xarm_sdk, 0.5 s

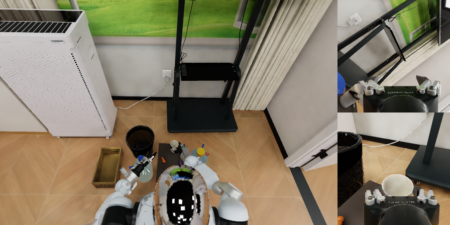R 637 -12 206, 75 42 -51, 48 -87 0, 67. L 458 130 406, 78 -61 14, -44 -37 82, 90. Camera -104 36 1549, 63 0 -78, 4 -100 2
right.set_servo_cartesian([636.8, -11.9, 205.5, 180.0, -59.5, 29.0])
right.set_gripper_position(563)
left.set_servo_cartesian([457.8, 129.8, 406.1, 80.1, -34.1, 57.4])
left.set_gripper_position(749)

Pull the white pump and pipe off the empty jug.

right.set_servo_cartesian([621.0, -17.7, 212.4, 179.9, -59.9, 29.1])
right.set_gripper_position(779)
left.set_servo_cartesian([428.8, 180.4, 416.1, 117.5, -49.7, 29.9])
left.set_gripper_position(797)
